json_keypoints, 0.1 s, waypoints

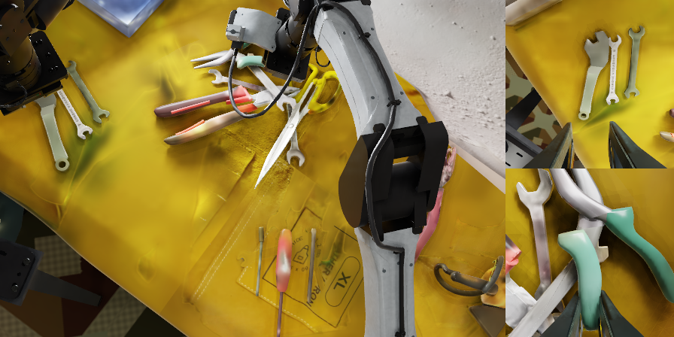R 445 -21 29, 5 18 -98, 99 11 7, 16. L 222 275 130, 4 7 -100, 77 -64 -1, 31. Camera 2 -3 845, 30 -5 -95, 30 -94 14
{"right": {"points": [438.5, -43.0, 146.8, 426.6, -23.2, 27.7, 462.7, -19.2, 30.3]}, "left": {"points": [217.2, 266.5, 249.4, 242.1, 258.8, 129.5, 202.8, 291.5, 130.2]}}

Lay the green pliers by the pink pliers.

{"right": {"points": [433.0, -50.4, 188.9, 430.6, -28.9, 70.5, 450.4, -26.7, 72.2]}, "left": {"points": [217.9, 265.8, 248.9, 242.8, 256.9, 128.9, 202.6, 290.5, 129.6]}}
